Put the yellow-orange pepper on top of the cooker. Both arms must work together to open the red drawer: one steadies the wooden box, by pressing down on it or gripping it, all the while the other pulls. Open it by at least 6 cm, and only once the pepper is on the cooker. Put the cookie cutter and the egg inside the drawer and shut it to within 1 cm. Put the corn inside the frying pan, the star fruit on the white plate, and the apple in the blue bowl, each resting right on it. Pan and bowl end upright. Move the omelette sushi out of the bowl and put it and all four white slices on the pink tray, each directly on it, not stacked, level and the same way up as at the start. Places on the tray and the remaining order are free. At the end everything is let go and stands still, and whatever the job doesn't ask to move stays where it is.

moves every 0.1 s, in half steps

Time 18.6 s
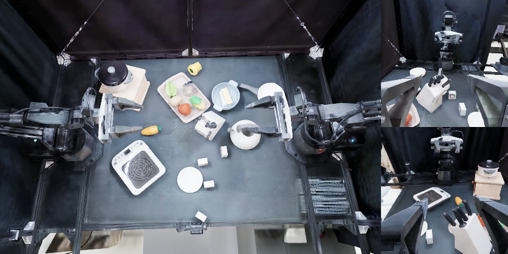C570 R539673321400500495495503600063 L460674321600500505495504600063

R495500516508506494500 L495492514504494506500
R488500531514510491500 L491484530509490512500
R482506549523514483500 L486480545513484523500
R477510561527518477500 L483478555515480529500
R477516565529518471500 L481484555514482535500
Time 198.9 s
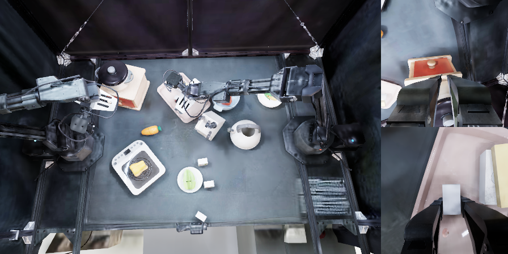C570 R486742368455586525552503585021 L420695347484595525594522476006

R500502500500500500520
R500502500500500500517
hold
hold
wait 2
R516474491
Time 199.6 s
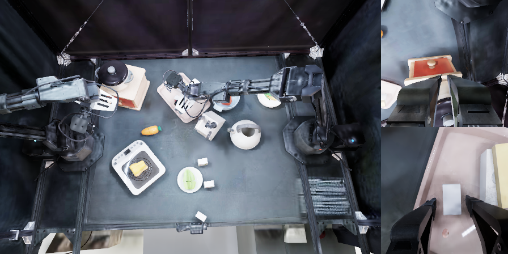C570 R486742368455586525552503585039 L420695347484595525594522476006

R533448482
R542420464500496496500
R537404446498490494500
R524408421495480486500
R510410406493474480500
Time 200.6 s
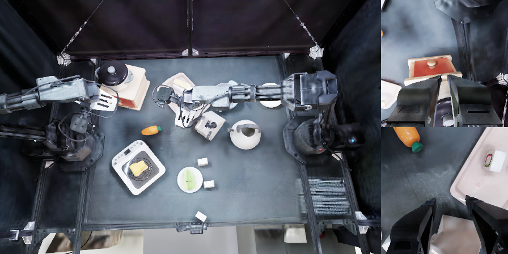C570 R489722341473596510532499595039 L420695347484595525594522476006

R459494428495482484500
R474496421495480480500
R488496415495476478500
R496494426497478482500
R515492429497480484500
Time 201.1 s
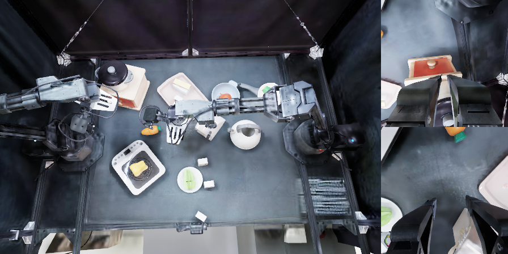C570 R486723326487599503517499599039 L420695347484595525594522476006

R533488429497480484500
R543486432497480484500
R553488430497480484500
R563490435497480482500
R565484437499480484500
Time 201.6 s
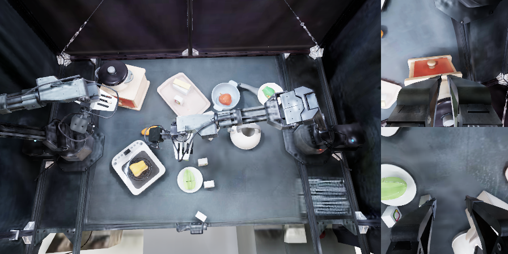C570 R496724312501600501503499600039 L420695347484595525594522476006

R561488445499482484505
R552488450499484488505
R546490460498486490500
R540488468498490492500
R531488473498490492500
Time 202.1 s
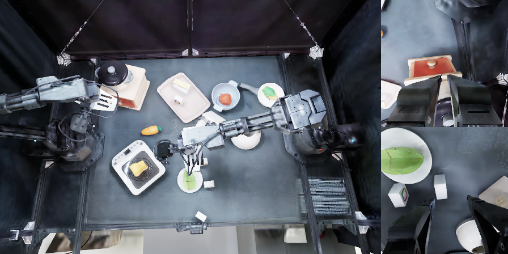C570 R505725304510599501493500600044 L420695347484595525594522475006

R521486483498494496500
R517492487498494496500
R514498491500494498500
R512502491500494496500
R512506491498494496500
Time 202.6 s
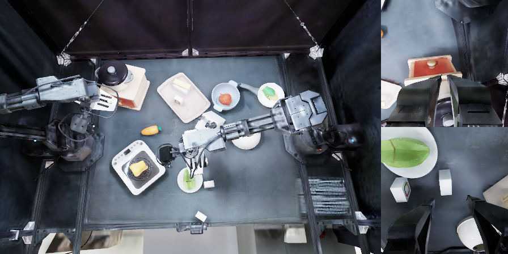C570 R508725302513599501490500599044 L420695347484595525594522476006

R512508491498494496500
R512512493498494494500
R510510492500494494500
R510508494
R506502494
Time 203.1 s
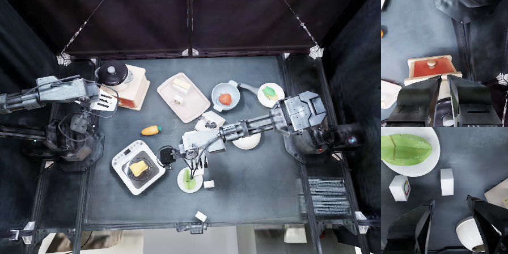C570 R509727301515599501487501599044 L420695347484595525594522475006

R506500494
R506502494
R504500494
R506500494
R506500496
R504500496
R504500496
R504500496
R504500496
R504500498
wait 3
R506526502
R512552505
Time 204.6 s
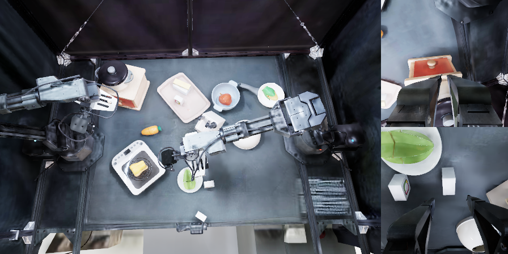C570 R510729301516599501486501599044 L420695347484595525594522475006

R512568503
R512570501
R510558500
R508548502
R504528502500500500460
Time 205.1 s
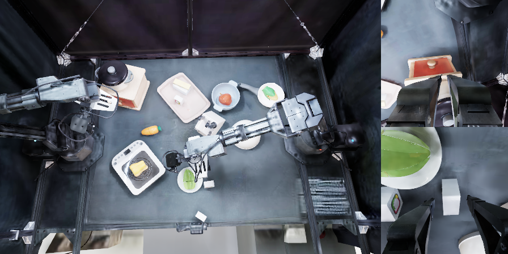C570 R512741302516599501486501599037 L420695347484595525594522475006

R502514502500500500460
R500506500500500500470
R500504500500500500481
R500504500500500500481
R500504500500500500481
R488464497500500504490
R478424497498500508490
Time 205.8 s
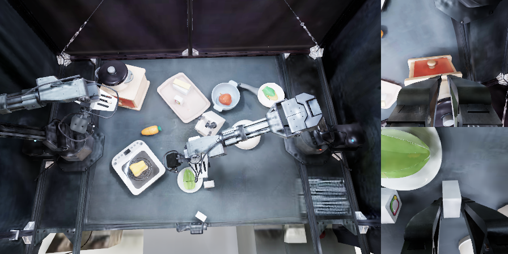C570 R512740302517599501486501599020 L420695347484595525594522475006

R472394497498500508490
R472378497498500510490
R478410499498500508490
R486448499500502508490
R490476500500502506490
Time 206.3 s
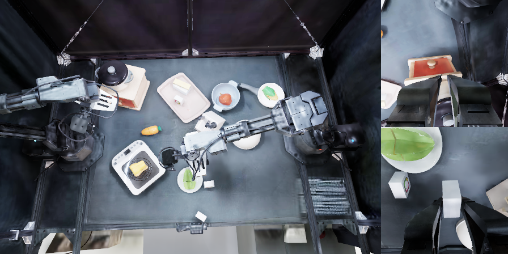C570 R510727301516599501486501599020 L420695347484595525594522475006

R494486500500502504490
R496492500500500502490
R496496500
R498498498500500500490
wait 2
R496496500
R496496500
R496496500
R496498500
R496498500
R494496500
R494496500
R496498500
R496498500
R494496500
R494496500
R496498500
R496498500
R473494521500506504490
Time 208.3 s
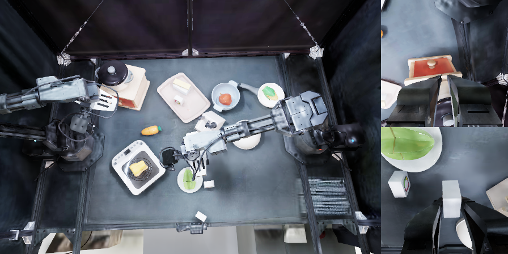C570 R510727301517599501486501599020 L420695347484595525594522475006

R452490542498510506490
R448488550498512508490
R443490563500514506490
R439492565500512504490
R437494567500510504490
